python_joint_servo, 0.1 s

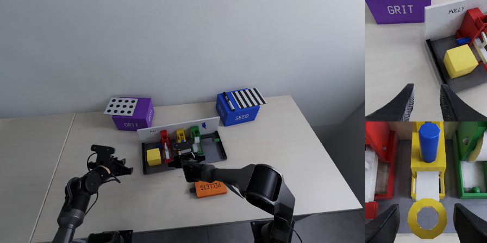R joints 57 112 -66 -58 34 95, 330 9 79, 64 9 -76, 12 -99 -1, 58. L joints 2 55 -35 -20 33 28, 266 271 205, 69 -15 -71, -21 -98 0, 29. Camera -77 17 874, 62 -1 -79, -6 -100 -3
right.servo_j([0.995, 1.958, -1.156, -1.004, 0.598, 1.658])
right.gripper.move(0.058)
left.servo_j([0.036, 0.961, -0.607, -0.355, 0.575, 0.496])
left.gripper.move(0.029)

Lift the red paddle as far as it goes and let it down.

right.servo_j([1.020, 1.918, -1.139, -0.965, 0.629, 1.631])
right.gripper.move(0.059)
left.gripper.move(0.030)
